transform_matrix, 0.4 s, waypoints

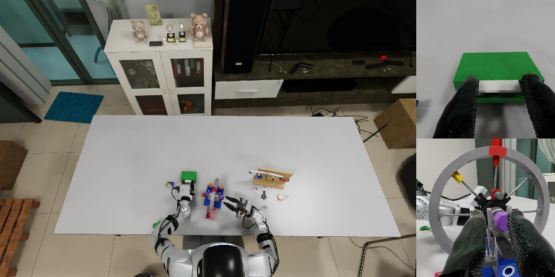R 266 -54 134, 41 87 27, 91 -40 -7, 19. L 395 145 43, 96 -6 -26, -7 -100 0, 36. Camera 28 42 1169, 49 -1 -87, -1 -100 0
right matrix: -0.050 0.913 0.406 0.266 -0.270 -0.403 0.874 -0.054 0.962 -0.066 0.266 0.134; gripper: 0.019
left matrix: 0.261 -0.066 0.963 0.395 -0.014 -0.998 -0.065 0.145 0.965 0.004 -0.262 0.043; gripper: 0.036

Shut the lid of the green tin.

right matrix: -0.052 0.913 0.405 0.266 -0.258 -0.404 0.878 -0.054 0.965 -0.059 0.256 0.134
left matrix: 0.272 -0.067 0.960 0.388 -0.017 -0.998 -0.065 0.147 0.962 0.001 -0.272 0.029; gripper: 0.035
